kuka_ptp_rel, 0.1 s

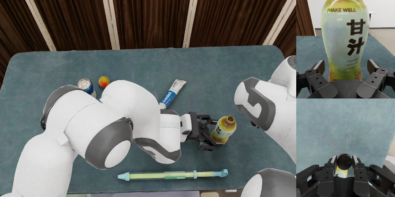R joints -7 -11 -16 -147 -5 135 10, 399 -416 189, -2 -1 -100, -96 -29 2, 29. L joints -31 38 -13 -119 -128 126 121, 388 -307 77, 6 -97 -25, -100 -7 0, 83. Camera -8 -46 1052, 49 3 -87, 4 -100 -1

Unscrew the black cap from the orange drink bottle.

R: PTP_REL {A1 -0.01, A2 1.84, A3 0.01, A4 -0.38, A5 0.81, A6 2.08, A7 1.27}
R: GRIP(0.0)
L: PTP_REL {A1 0.37, A2 -0.65, A3 0.19, A4 -0.99, A5 0.27, A6 -0.52, A7 0.07}
L: GRIP(85.0)
